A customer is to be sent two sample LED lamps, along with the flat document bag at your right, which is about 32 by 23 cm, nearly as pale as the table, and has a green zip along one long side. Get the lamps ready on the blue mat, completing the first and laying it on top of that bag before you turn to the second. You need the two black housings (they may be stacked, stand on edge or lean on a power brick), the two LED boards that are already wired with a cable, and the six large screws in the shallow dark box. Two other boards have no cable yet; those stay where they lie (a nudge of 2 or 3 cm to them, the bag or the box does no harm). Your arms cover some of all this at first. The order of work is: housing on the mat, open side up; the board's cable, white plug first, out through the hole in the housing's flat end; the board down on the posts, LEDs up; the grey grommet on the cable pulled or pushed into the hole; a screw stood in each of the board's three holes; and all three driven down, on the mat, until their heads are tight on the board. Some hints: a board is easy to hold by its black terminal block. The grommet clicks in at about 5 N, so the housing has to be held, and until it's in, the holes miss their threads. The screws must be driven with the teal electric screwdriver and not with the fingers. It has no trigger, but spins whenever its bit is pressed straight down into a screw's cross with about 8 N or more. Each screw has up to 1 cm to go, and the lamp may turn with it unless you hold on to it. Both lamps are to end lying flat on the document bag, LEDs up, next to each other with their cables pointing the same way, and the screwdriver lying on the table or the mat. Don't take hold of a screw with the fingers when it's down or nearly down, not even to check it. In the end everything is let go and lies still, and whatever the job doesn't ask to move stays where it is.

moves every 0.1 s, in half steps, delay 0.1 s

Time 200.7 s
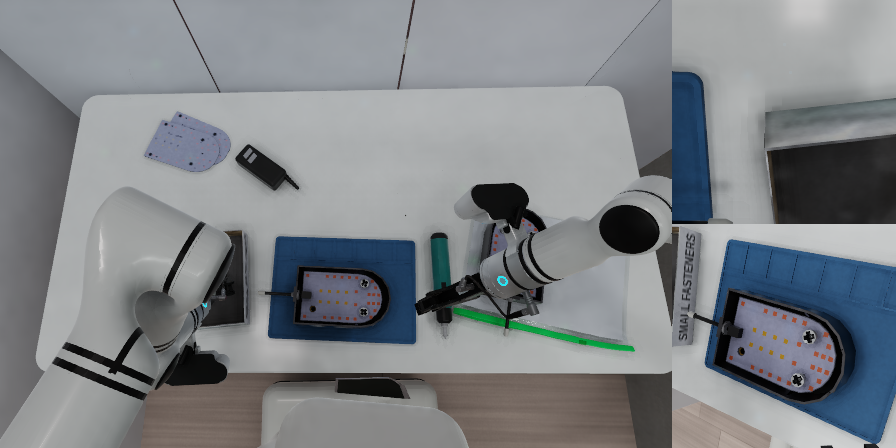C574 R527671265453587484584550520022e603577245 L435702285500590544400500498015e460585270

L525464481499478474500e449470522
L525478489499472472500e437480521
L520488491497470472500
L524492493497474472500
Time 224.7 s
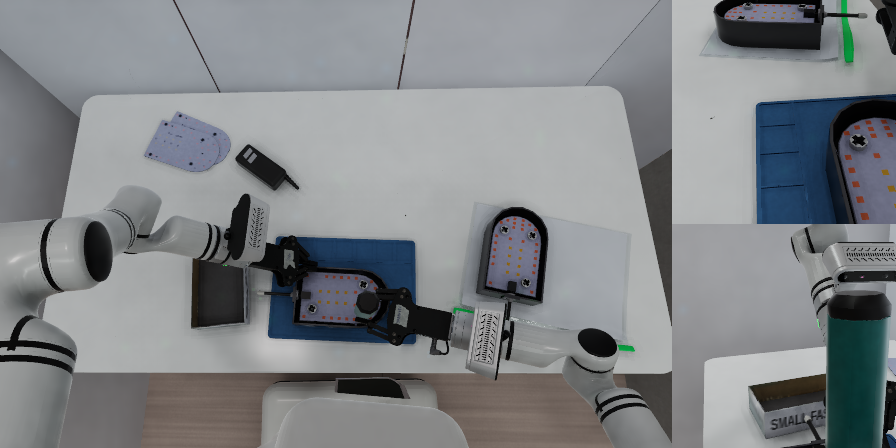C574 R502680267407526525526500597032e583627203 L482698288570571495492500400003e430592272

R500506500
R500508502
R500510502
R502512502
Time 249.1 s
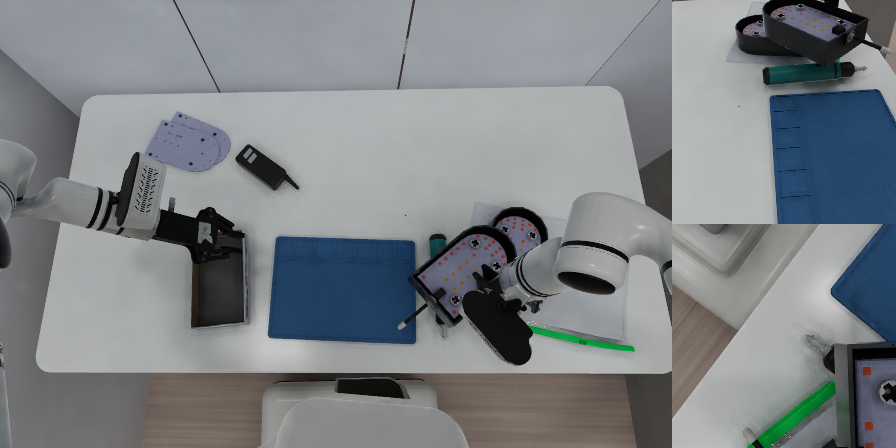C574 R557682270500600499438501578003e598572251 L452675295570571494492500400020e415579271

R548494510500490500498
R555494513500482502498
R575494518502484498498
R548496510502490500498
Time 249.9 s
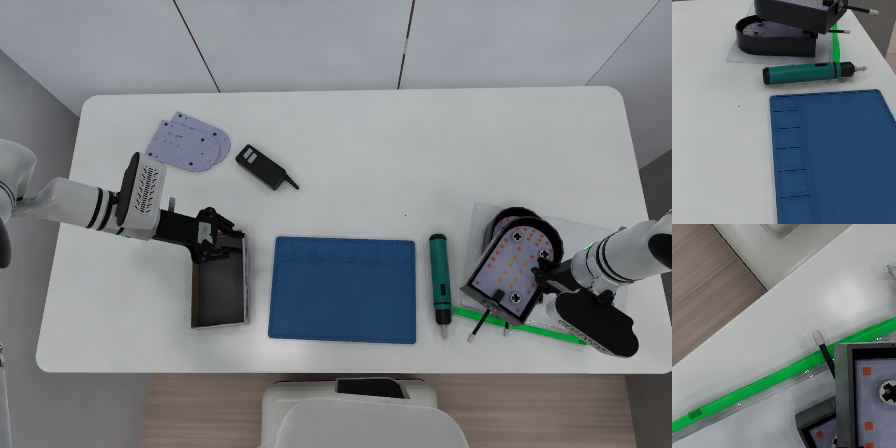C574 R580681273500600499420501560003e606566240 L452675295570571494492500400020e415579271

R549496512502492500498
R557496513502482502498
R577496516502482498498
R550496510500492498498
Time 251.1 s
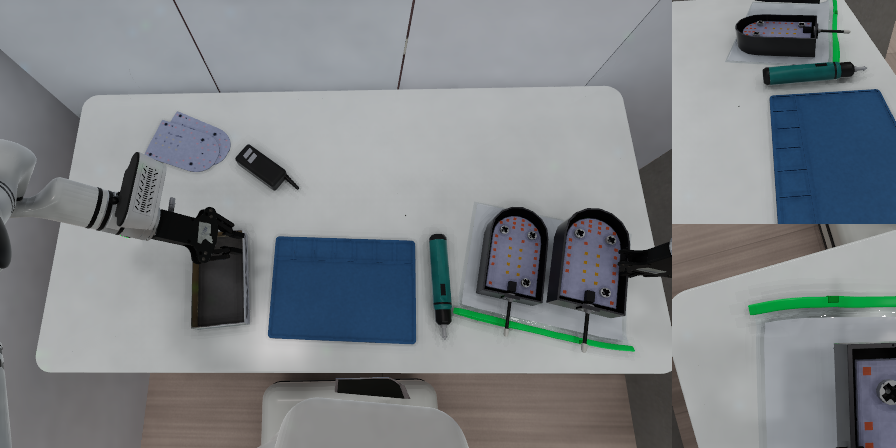C574 R615683279500600499403500526003e610574234 L452675295570571494492500400020e415579271

R510538504
R500536502502500500498
R502522502
R500518502
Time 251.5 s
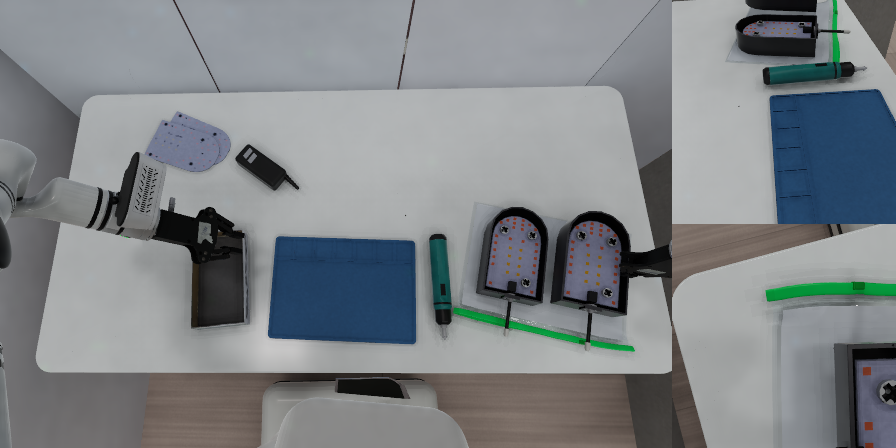C574 R618690280500600500403500525003e609579235 L452675295570571494492500400020e415579271

R498518504
R498518502
R498516502
R500514502
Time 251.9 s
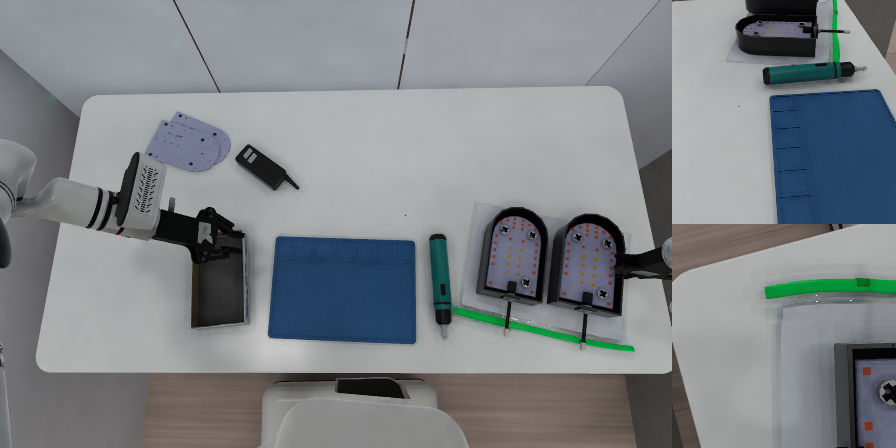C574 R618693280500600500403500525003e608582236 L452675295570571494492500400020e415579271

R500514502
R500514502
R498510502
R500504502
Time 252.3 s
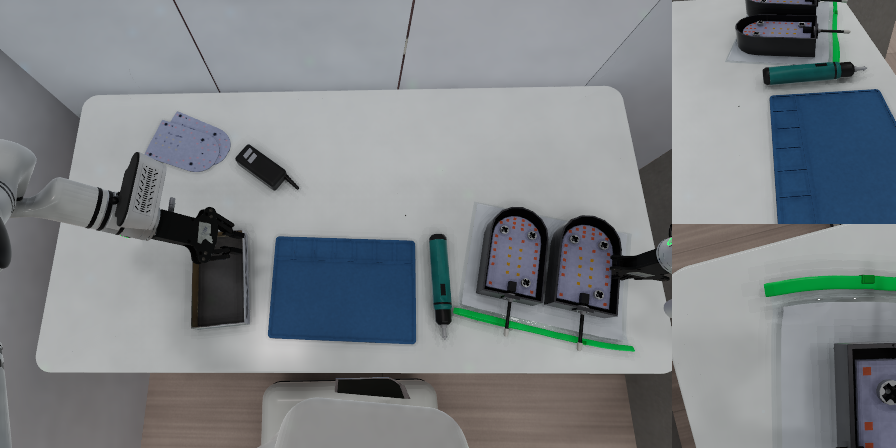C574 R618696280500600500403500525003e607584236 L452675295570571494492500400020e415579271

R500500502
hold
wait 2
R500504498500500502498
R500508494498500504498
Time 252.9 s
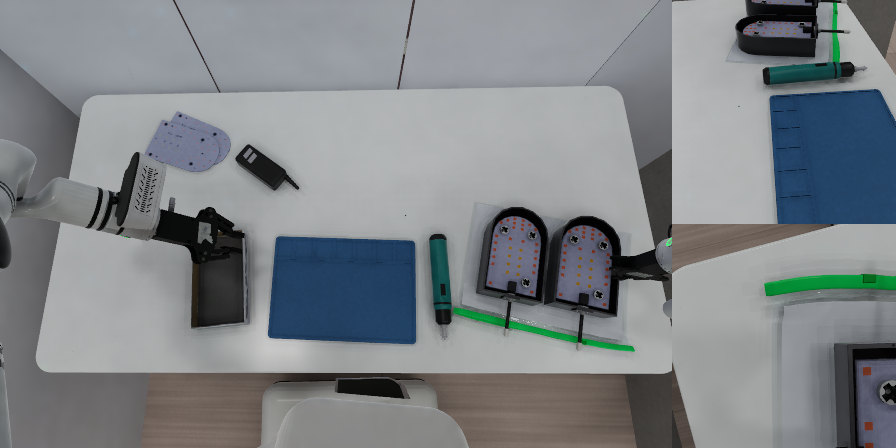C574 R618696280500600500403500525003e607585236 L452675295570571494492500400020e415579271

R500510492
R500510498
R498510502
R498508502
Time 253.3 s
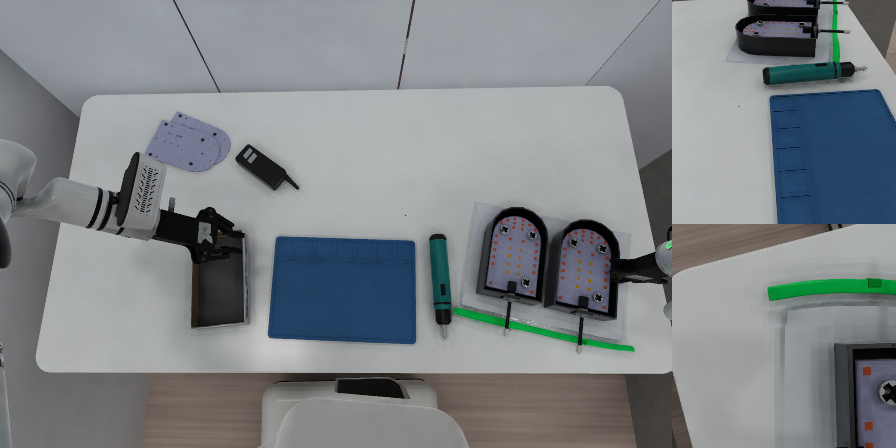C574 R619698279499600499403499525003e606586237 L452675295570571494492500400020e415579271

R498508502
R500508502
R500508502
R498508500
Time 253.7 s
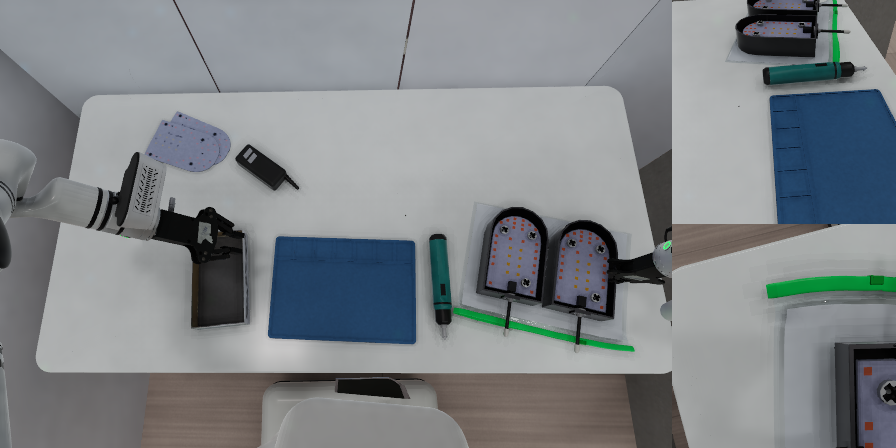C574 R619700279499600499403499525003e606588237 L452675295570571494492500400020e415579271

R500500500
hold
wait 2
R500500500500500500514
R500500500500500500514
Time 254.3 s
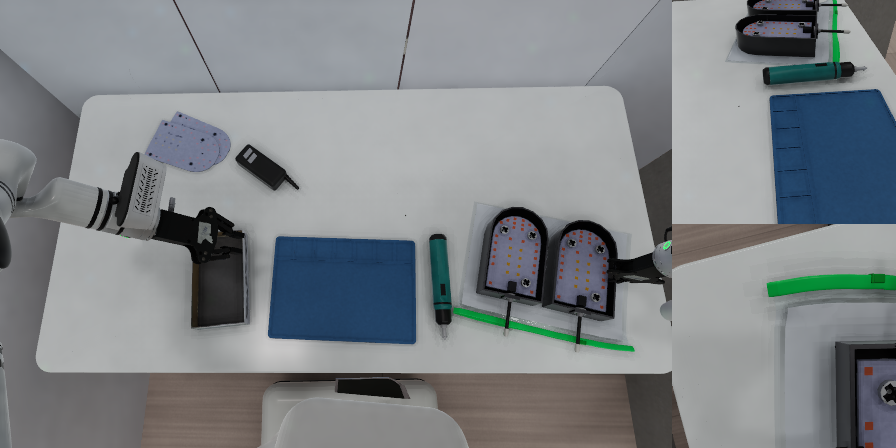C574 R619700279499600499403499525004e606588237 L452675295570571494492500400020e415579271

R500500500500500500511
hold
hold
hold
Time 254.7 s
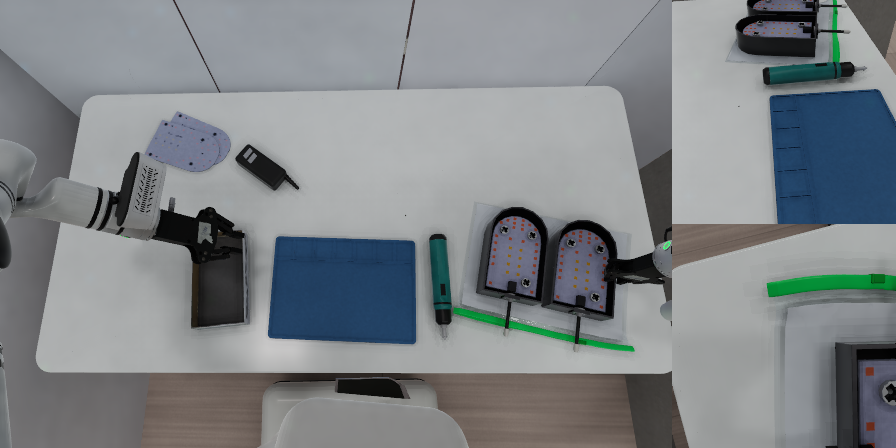C574 R619700279499600499403499525015e606587237 L452675295570571494492500400020e415579271

hold
R500480500
R500458500
R502436500
R500426500
R500418502
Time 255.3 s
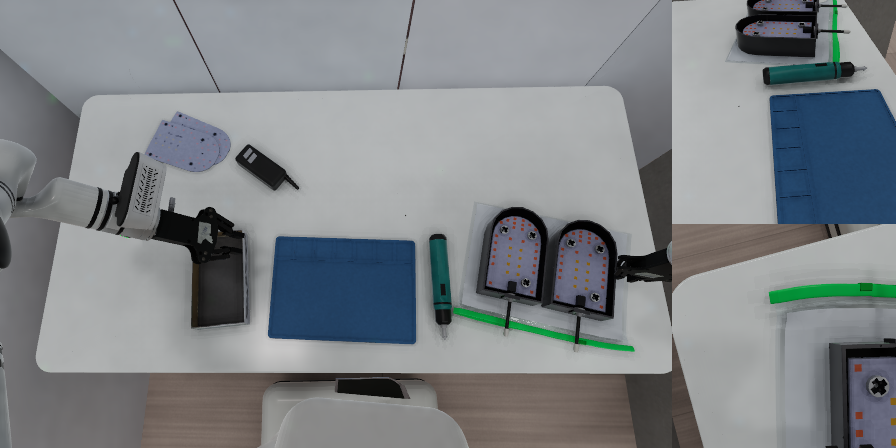C574 R619691279499600499403499526015e608581235 L452675295570571494492500400020e415579271

R498412504
R498446504
R500482502
R496500500
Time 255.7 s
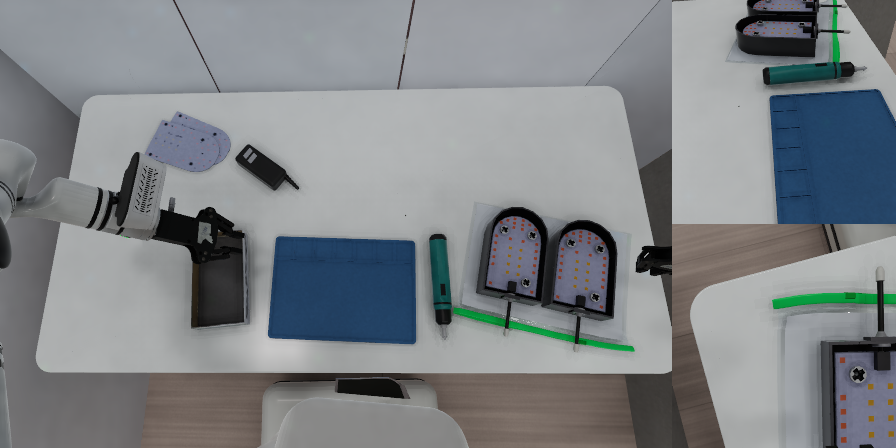C574 R619678279499600499403499526015e610572233 L452675295570571494492500400020e415579271

hold
hold
hold
hold
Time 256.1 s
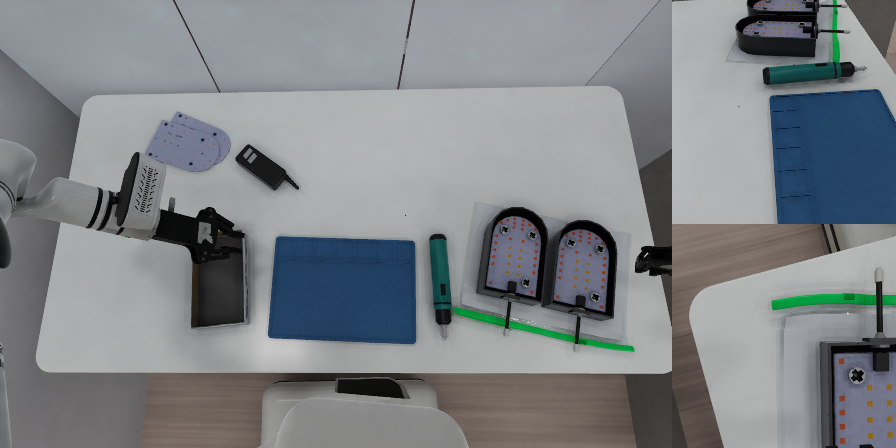C574 R619678279499600499403499525015e610572233 L452675295570571494492500400020e415579271

hold
hold
hold
hold
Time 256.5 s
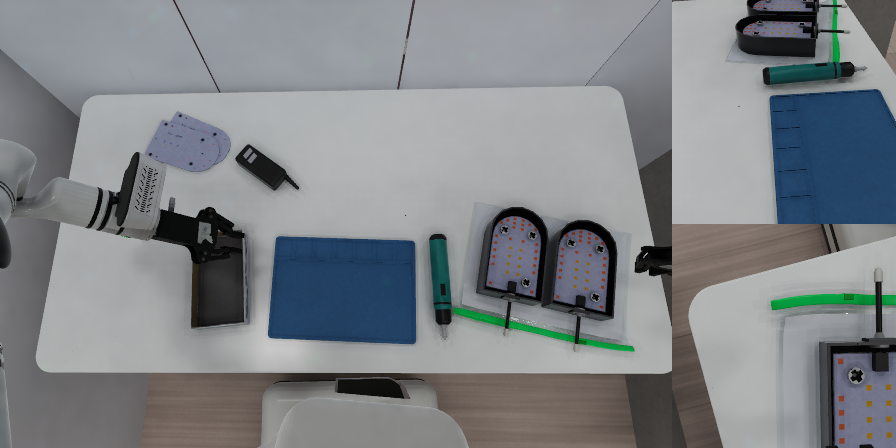C574 R619678279499600499403499526015e610572233 L452675295570571494492500400020e415579271

hold
hold
hold
hold
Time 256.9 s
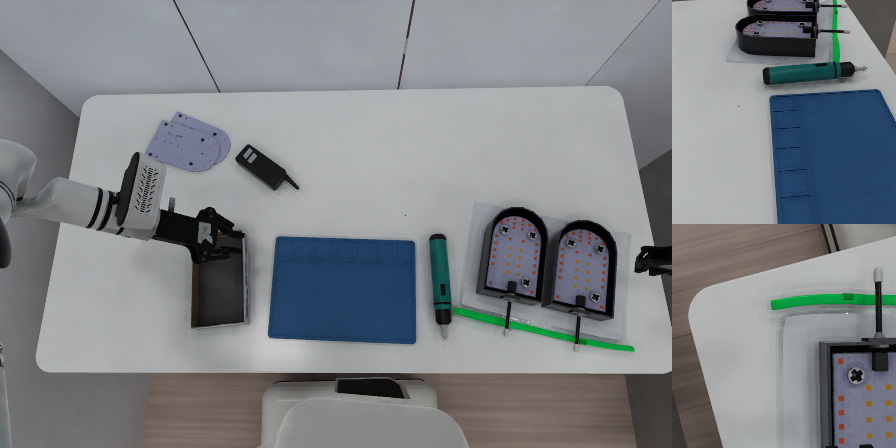C574 R619678279499600499403499525015e610572233 L452675295570571494492500400020e415579271

done
